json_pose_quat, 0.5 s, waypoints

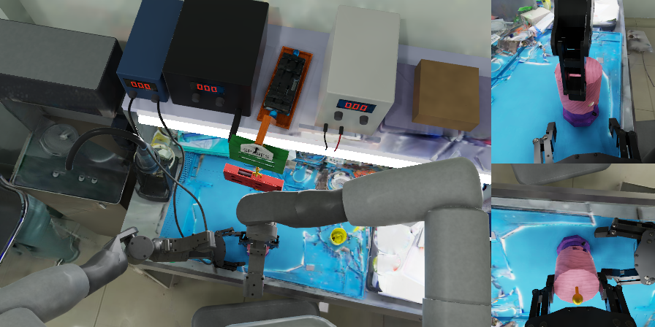R 317 -6 138, -1 1 -100, 17 98 0, 55. L 318 42 85, 0 -93 -38, -100 0 0, 69. Camera 127 42 1163, 37 -3 -93, -8 -100 0
{"right": {"position": [0.317, -0.006, 0.138], "rotation": [0.004, -0.087, -0.996, -0.002], "gripper": 0.055}, "left": {"position": [0.318, 0.042, 0.085], "rotation": [0.396, 0.587, -0.586, 0.394], "gripper": 0.069}}

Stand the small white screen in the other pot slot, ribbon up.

{"right": {"position": [0.316, -0.006, 0.134], "rotation": [0.004, -0.086, -0.996, -0.002], "gripper": 0.045}, "left": {"gripper": 0.070}}
